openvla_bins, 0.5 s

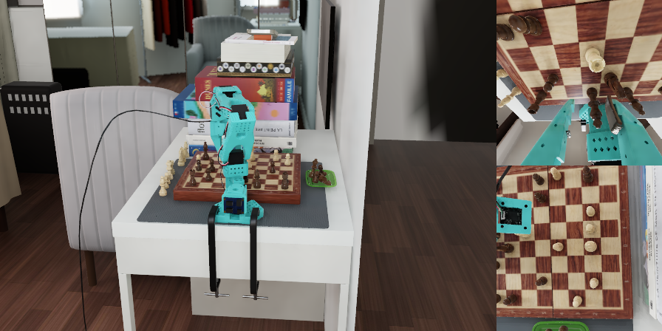R -39 -19 1241, 0 93 36, 99 6 -15, 24. Camera 492, -1 -94 -34

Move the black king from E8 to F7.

128 134 123 127 140 132 58
